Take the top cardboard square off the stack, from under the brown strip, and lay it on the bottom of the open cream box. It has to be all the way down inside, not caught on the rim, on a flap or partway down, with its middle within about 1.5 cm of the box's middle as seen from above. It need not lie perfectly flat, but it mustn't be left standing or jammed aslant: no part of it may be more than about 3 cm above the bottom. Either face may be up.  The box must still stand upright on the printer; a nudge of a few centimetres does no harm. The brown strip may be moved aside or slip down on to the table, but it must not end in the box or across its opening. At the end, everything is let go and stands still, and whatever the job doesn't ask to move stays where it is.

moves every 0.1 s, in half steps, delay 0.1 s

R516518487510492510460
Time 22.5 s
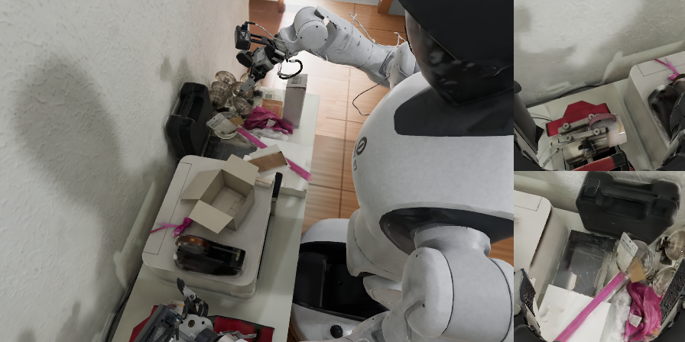C558 R482662434420559492492502600121e605662442 L448657272416529546548501588120e565683258

R530536474520486521460
R546554465517484517460
R553554466517486515460
R543542478512492512460
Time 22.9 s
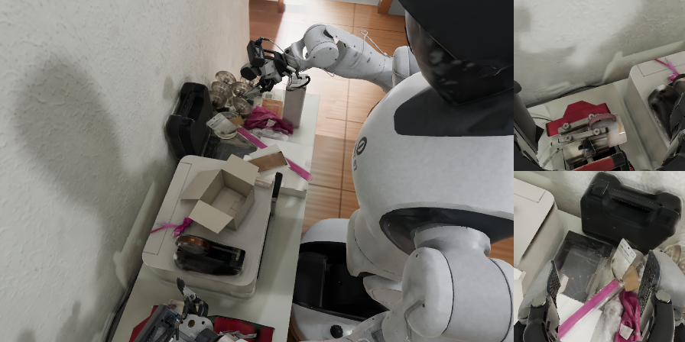C558 R488668430413548491482486597069e616666435 L448657272416529546548501588120e565683258

R542542476512490512460
R546542475517486517464
R541538478512490510478
R541538480512490510492
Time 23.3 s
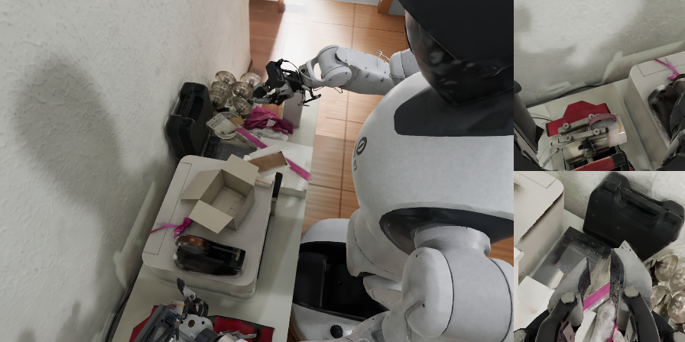C558 R496676425409539488476473593014e631666423 L448657272416529546548501588120e565683258

R546538475519486517500
R538536483512492508500
R538538483512490508500
R545538478520484519500
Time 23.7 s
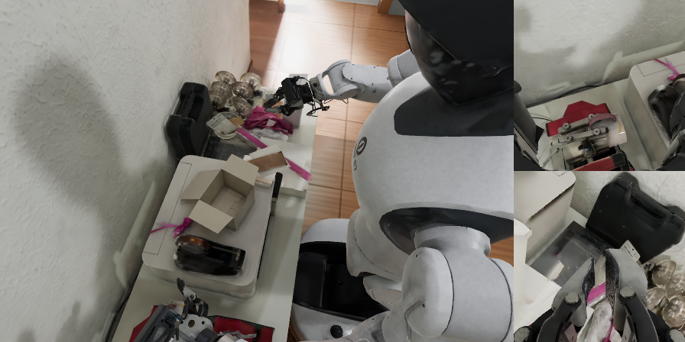C558 R503681421406531485473459587010e640662414 L448657272416529546548501588120e565683258

R554554474521484516500
R551552476521484516500
R546546475521484516500
R544546476521484516500
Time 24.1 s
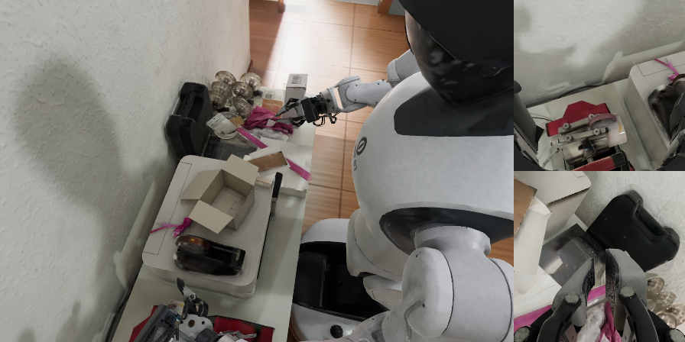C558 R512688415405519477470440574010e647656410 L448657272416529546548501588120e565683258

R540542476522482518500
R536542477524482518500
R533540478524484518500
R529536478524484518500
